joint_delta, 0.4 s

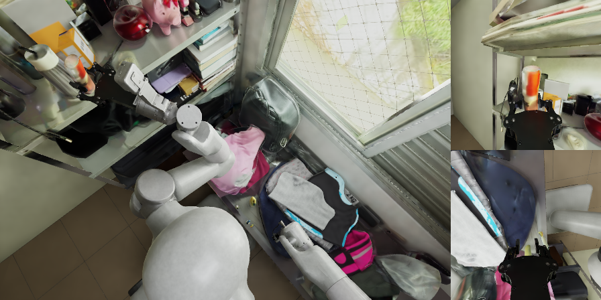R joints 106 44 -134 -125 -105 -57 -5, 269 -166 172, 0 0 -100, -99 12 0, 36. L joints -57 -3 -9 -133 112 63 4, 70 473 775, -52 81 26, 85 51 11, 34. Camera 119 25 1201, 20 24 -95, 76 -65 0

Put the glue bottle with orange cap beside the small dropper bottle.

R500500500500500500500501 L616501589485419508570466
